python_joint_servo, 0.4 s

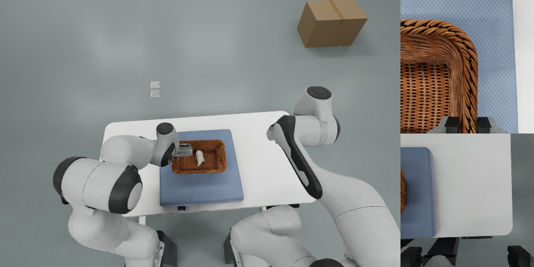R joints 18 -48 -32 -143 -24 99 44, 310 -396 338, 0 0 -100, -1 -100 0, 77. L joints -17 0 -4 -153 1 154 -156, 396 102 76, 2 0 -100, 1 100 0, 16. Camera -126 -34 1127, 53 -1 -85, -5 -100 -2
right.servo_j([0.315, -0.845, -0.566, -2.503, -0.422, 1.726, 0.771])
right.gripper.move(0.077)
left.servo_j([-0.290, 0.008, -0.064, -2.668, 0.025, 2.695, -2.725])
left.gripper.move(0.016)

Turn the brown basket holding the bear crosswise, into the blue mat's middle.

right.gripper.move(0.078)
left.servo_j([-0.292, -0.025, -0.065, -2.700, -0.017, 2.674, -2.704])
left.gripper.move(0.010)
